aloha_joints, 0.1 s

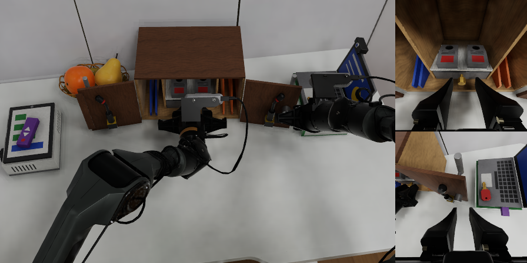R joints 1 95 -46 23 8 -15, 393 -272 111, 59 10 -80, -2 -99 -14, 26. L joints -43 146 -93 -65 -39 41, 503 -40 39, 90 -13 -43, -13 -99 3, 46. Camera -125 36 869, 56 -8 -83, -14 -99 0
[-0.756, 2.551, -1.617, -1.134, -0.673, 0.709, 0.46, 0.015, 1.649, -0.797, 0.402, 0.140, -0.269, 0.26]

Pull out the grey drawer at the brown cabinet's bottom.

[-0.746, 2.573, -1.653, -1.157, -0.663, 0.751, 0.44, -0.109, 1.752, -1.028, 0.101, 0.393, -0.161, 0.26]
